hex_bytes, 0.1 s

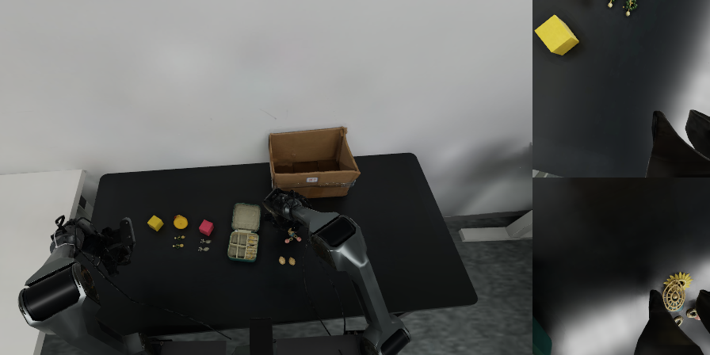R 90 1021 469, 25 97 7, 93 -22 -28, 34. L -411 933 329, 20 98 8, 39 -1 -92, 22. Camera 1050, 1 83 55, 100 -1 0

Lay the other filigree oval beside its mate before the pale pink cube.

8037FD80F800800800A77800800800800800800C87
